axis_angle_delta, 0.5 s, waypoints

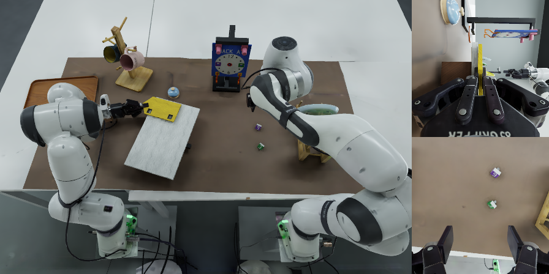R 393 -211 276, 0 0 -100, 12 -99 0, 66. L 521 306 89, 22 -98 -1, 1 0 100, 8. Camera -168 -4 1145, 44 1 -90, 2 -100 0

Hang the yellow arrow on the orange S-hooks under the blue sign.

right position: 0.0 0.0 0.0; rotation: -0.94 0.31 -0.10 0.3; gripper: 6.6
left position: 1.0 -4.5 5.1; rotation: 0.17 0.96 -0.23 17.9; gripper: 0.0
